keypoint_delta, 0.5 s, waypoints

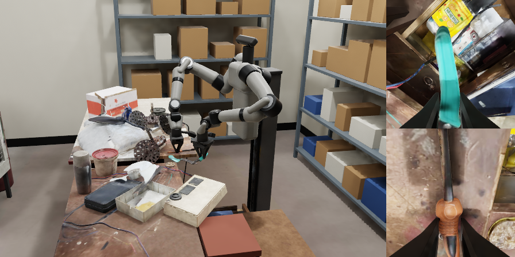R -92 808 1855, 1 100 1, 21 1 -98, 21. L 48 766 1681, 1 100 0, 86 -1 -50, 19. Camera 820, 0 34 94, 100 0 0

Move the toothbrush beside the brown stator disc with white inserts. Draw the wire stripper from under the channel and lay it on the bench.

R499500502494499525503501480 L499491499481501507517500493
